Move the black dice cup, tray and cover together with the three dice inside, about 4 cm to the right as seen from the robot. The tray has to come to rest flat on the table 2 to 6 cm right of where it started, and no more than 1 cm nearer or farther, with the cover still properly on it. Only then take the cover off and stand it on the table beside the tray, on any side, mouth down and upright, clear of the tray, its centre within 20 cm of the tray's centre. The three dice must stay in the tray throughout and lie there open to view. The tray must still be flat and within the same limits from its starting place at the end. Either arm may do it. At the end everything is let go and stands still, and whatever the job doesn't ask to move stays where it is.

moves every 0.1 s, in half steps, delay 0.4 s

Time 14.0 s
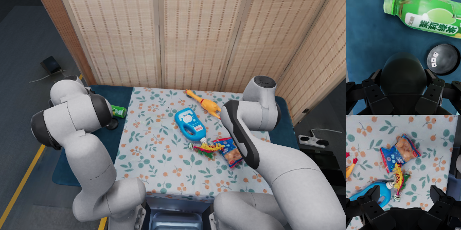C557 R574703358500600501494501400085e569621238 L379758407497600499600503499070e429627325

L493512521502504494490
L493512521502504494490
L493512521502504494490
L493512521502504494490
L493510521502504494490
L495508516
L499506510
L504502506
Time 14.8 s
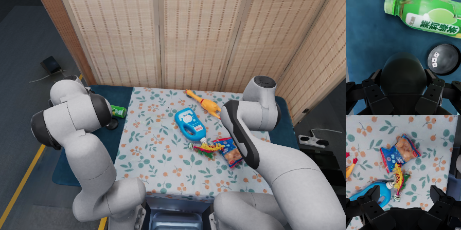C557 R574703358500600501494501400085e569621238 L379758407498600499600502499070e429628326

L506498504
L506496502
L506496502
L506496502
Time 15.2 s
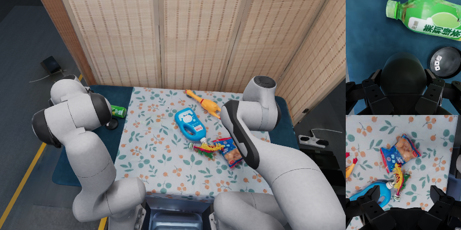C557 R574703358500600501494501400085e569621238 L377760409499600499600501498070e428629328

L506496502
L506496502
L504496502
L504496500
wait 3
